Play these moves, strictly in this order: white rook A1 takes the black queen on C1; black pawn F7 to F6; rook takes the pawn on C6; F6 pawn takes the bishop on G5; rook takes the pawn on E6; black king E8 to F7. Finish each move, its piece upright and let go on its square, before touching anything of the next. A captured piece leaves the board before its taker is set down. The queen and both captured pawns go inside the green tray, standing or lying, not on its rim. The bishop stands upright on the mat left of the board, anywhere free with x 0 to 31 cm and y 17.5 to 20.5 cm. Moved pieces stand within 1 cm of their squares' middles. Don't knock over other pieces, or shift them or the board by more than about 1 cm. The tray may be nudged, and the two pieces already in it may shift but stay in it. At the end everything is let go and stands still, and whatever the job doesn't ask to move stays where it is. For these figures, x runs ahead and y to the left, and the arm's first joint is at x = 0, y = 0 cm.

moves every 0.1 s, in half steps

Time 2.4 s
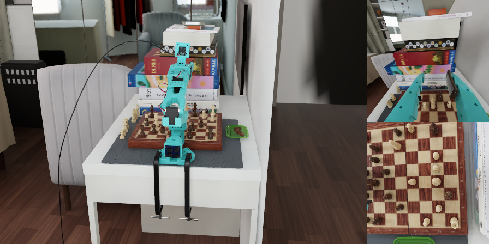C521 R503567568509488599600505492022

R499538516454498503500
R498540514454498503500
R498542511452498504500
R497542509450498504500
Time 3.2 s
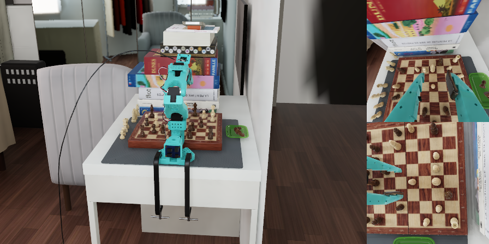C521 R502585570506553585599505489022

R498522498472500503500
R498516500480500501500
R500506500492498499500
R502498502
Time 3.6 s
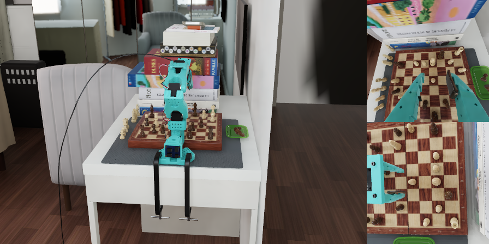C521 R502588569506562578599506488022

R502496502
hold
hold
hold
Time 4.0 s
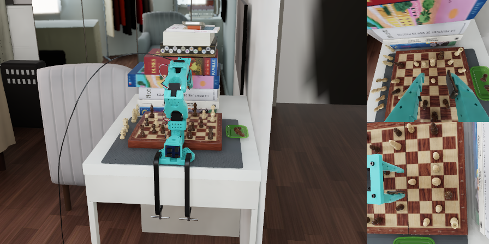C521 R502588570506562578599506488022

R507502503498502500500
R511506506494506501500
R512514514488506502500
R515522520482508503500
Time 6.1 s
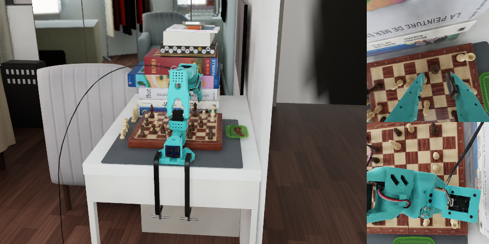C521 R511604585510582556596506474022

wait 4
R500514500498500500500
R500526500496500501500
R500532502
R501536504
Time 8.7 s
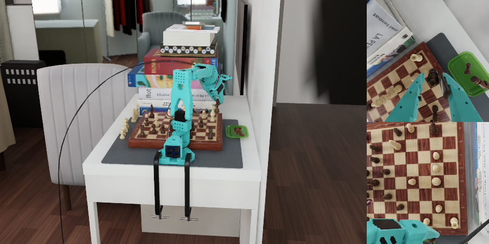C521 R534604574527583548575513436014

R560524421488546514490
R550522435494540511490
R540518449499534506490
R526522463497522507490
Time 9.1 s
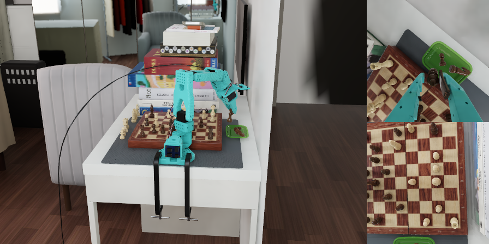C521 R543608562532587537556514418014

R518528471497516507490
R504516489498506502490
R494506499498498502490
R494500503
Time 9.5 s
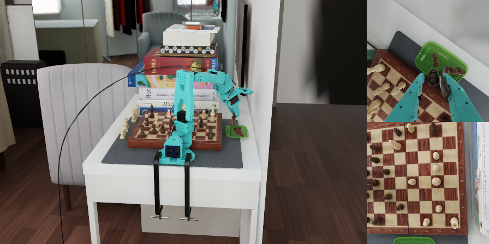C521 R545611559533588535552514416014

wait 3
R492510503498496500490
R489518508498494500490
R489524506
R488530502498496500490
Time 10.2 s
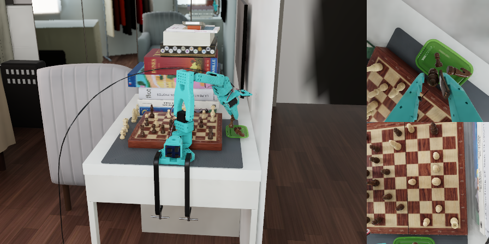C521 R543613560532588536553514417014

R492524501
R494518501
R496510501500500500514
R496506501498500502509
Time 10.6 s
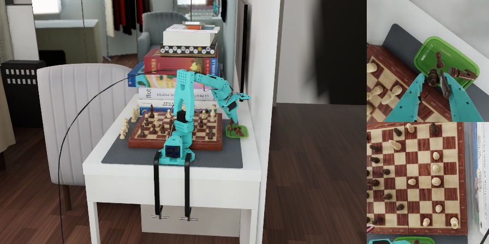C521 R543616560532588536554514417018

R496504501498498502507
R496504501
hold
hold
R499484504502498498500
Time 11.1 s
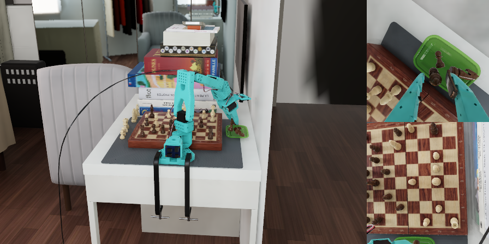C521 R543616560531588535554514417022

R497468507504498497500
R494462501
R496460499
R493468505501492496500
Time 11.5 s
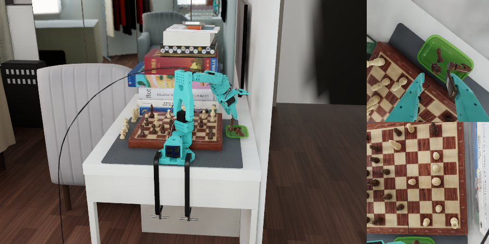C521 R541611560531588536555514418022

R488470516503486491500
R475480547510474488500
R467486572514464484500
R454490589519458481500
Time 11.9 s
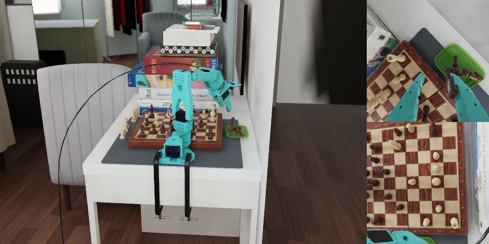C521 R536607570530582548571514431022

R446492592521456480500
R450496579519462483500
R460500563518472487500
R473504543511482492500
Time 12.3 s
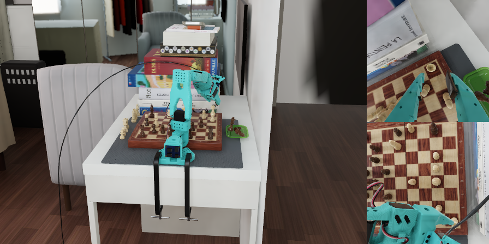C521 R527607584526572564586513450022

R482506529507488495500
R496502513504496497500
R504498501
R504498499
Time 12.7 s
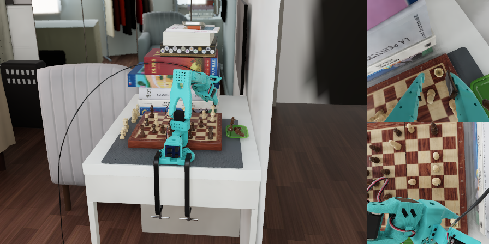C521 R526608587525571566588513453022

R502496500
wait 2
R508504501500504500500
R516512501
R515514504
R513516506
R511512506502502500500
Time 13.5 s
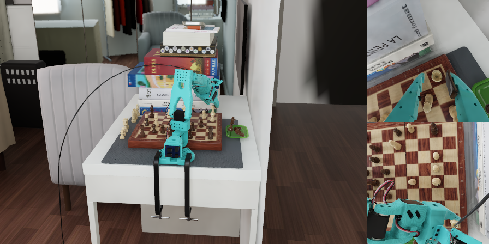C521 R528611587525572565587513452022

R511510504
R509502503502502500478
R506500501502502500478
R504496501502502500487
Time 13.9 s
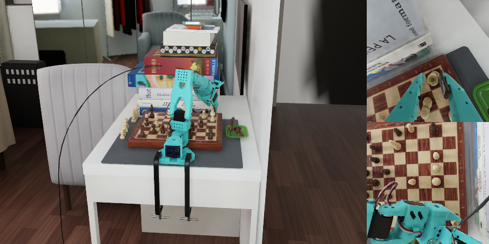C521 R528612588526572565587513452014

R504498501502502500487
R504498501502502500487
R504486501
R504474499
R492474499502500502490
R480474501503498504490
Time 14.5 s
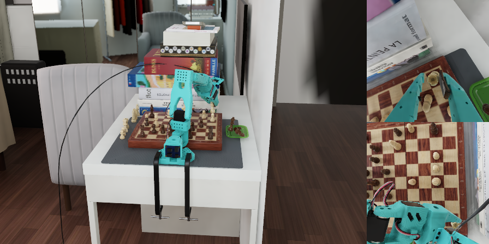C521 R528609587526572565587513452014

R457490495493492507490
R440500492487486508490
R439502502491482506490
R443504511495482505490
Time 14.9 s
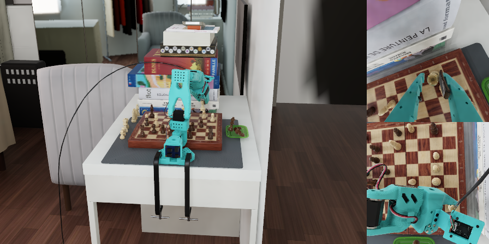C521 R518608588517575564590514460014

R456506515498486502490
R466508516500490502490
R487506508
R502498502
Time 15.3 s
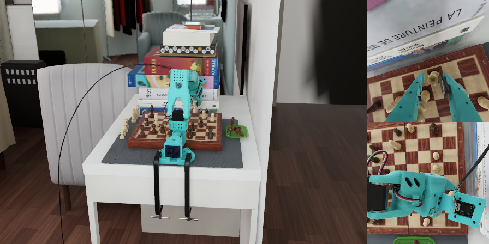C521 R512610589512577562592515464014

R506496501
R504498501
hold
R500496502
R500496502
hold
R500510498498500500490
R499522492494500501490
R499520494
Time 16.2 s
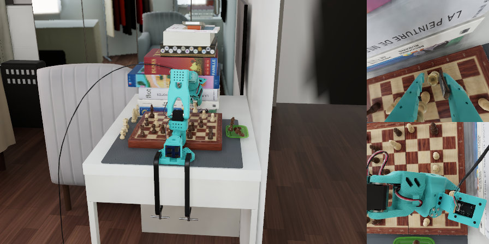C521 R513610589512577563592515464014

R499520496
R500510498500500500514
R500506498500500500509
R500504498500500500507
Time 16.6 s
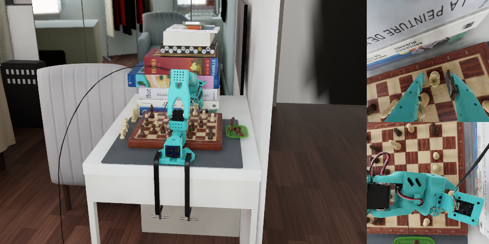C521 R512612589512577562592515464022

hold
hold
hold
R495488497
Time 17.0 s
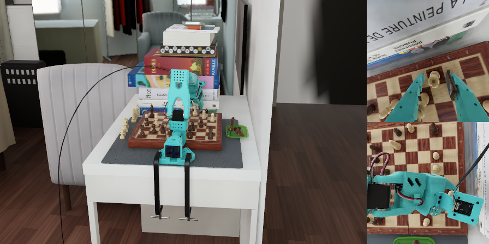C521 R512612589512577562592515464022

R489474494500498500500
R486464486500492498500
R485460482499490496500
R469464473495480493500
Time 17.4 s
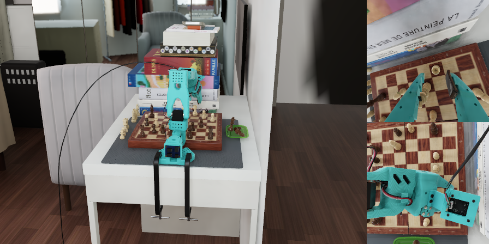C521 R510606586510577563594513468022

R454466465490472491500
R452480455483470493500
R457494448476470492500
R457508434468462489500
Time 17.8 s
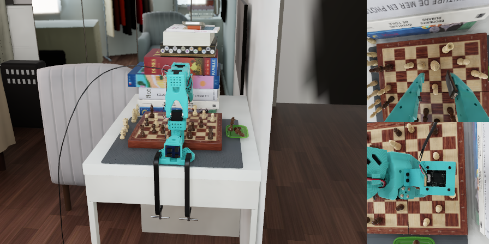C521 R501603576503585552599504488022

R453512425464456488500
R452514417462450488500
R454514414460446488500
R457514412459440486500
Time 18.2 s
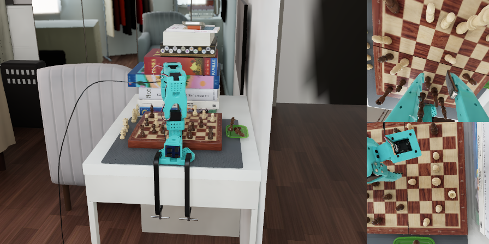C521 R492606560497597525597497525022

R459514409461434486500
R467514424470442489500
R476512439476450490500
R486512464487464494500
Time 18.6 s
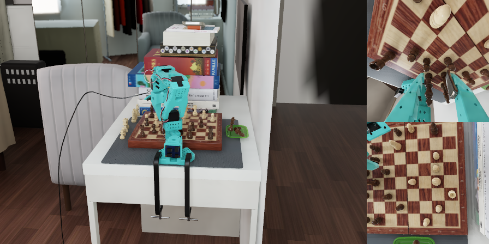C521 R486609546499600505580498560022

R489512484498476498500
R497506494500492500500
R500500500500504500500
hold
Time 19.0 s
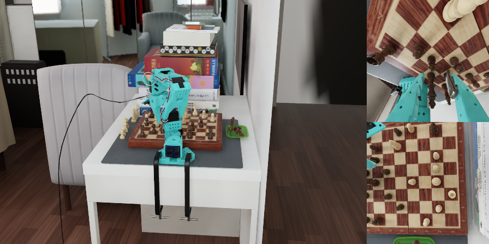C521 R485610544500600503576498565022

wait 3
R500508498498498498500
R496518499496496499500
R496526499
R499528496
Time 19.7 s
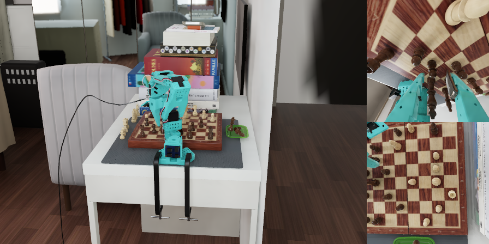C521 R485613545500600503576498565022

R504522497
R506516501498504498500
R504510501498504500478
R504506499498502500478
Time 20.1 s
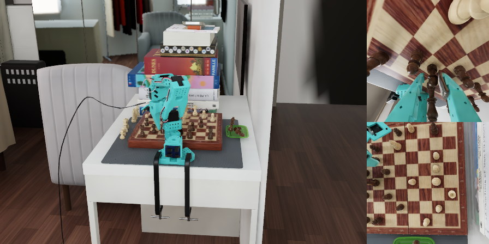C521 R485616545500600503576499565012

R502502500498502500488
R502502500498502500490
R502502498498502500490
R502502500498500500490
R500492502502500500490
R501480504504502501490
R503478506500504500490
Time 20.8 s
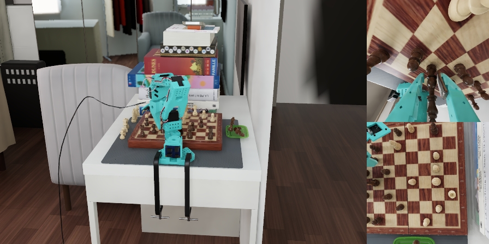C521 R485615545500600502576499564011

R504480510498506498490
R505488519498510498490
R505492530498514500490
R503496532502512500490
